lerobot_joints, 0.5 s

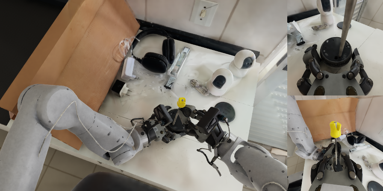R joints 48 -66 -75 -108 10 -18 -56, 454 -23 210, 34 94 -4, 94 -34 0, 5. L joints 162 82 -119 -102 -43 22 57, 480 -28 29, 74 -62 -25, -64 -77 0, 103. Camera 177 -13 904, 37 15 -92, 37 -93 0
{"right_j1.pos": 48.4, "right_j2.pos": -66.0, "right_j3.pos": -75.4, "right_j4.pos": -107.6, "right_j5.pos": 10.0, "right_j6.pos": -18.3, "right_j7.pos": -55.9, "right_grip.pos": 4, "left_j1.pos": 161.8, "left_j2.pos": 81.9, "left_j3.pos": -119.1, "left_j4.pos": -102.0, "left_j5.pos": -43.2, "left_j6.pos": 22.1, "left_j7.pos": 56.9, "left_grip.pos": 85}

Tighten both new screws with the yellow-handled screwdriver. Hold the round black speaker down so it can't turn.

{"right_j1.pos": 50.9, "right_j2.pos": -65.4, "right_j3.pos": -74.8, "right_j4.pos": -116.2, "right_j5.pos": 18.4, "right_j6.pos": -6.7, "right_j7.pos": -53.7, "right_grip.pos": 0, "left_j1.pos": 161.8, "left_j2.pos": 81.9, "left_j3.pos": -119.1, "left_j4.pos": -102.0, "left_j5.pos": -43.2, "left_j6.pos": 22.1, "left_j7.pos": 56.9, "left_grip.pos": 51}
